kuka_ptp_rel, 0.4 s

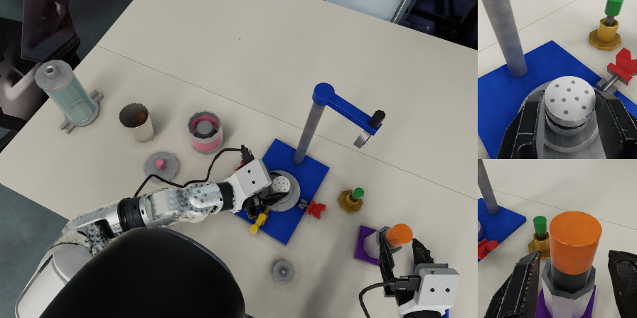R joints -4 -39 -19 -15 33 28 37, 316 -211 114, 83 49 -27, 51 -86 0, 47. L joints -30 35 -33 -19 -38 33 7, 325 13 55, 71 -59 -37, -63 -77 1, 34. Camera 92 -37 697, 34 21 -92, 52 -85 0

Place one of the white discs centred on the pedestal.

R: PTP_REL {A1 -2.80, A2 0.75, A3 2.21, A4 2.02, A5 -1.27, A6 -0.23, A7 -0.92}
R: GRIP(45.3)
L: PTP_REL {A1 0.37, A2 -0.21, A3 -0.46, A4 1.15, A5 0.79, A6 -1.34, A7 -0.53}
L: GRIP(27.3)
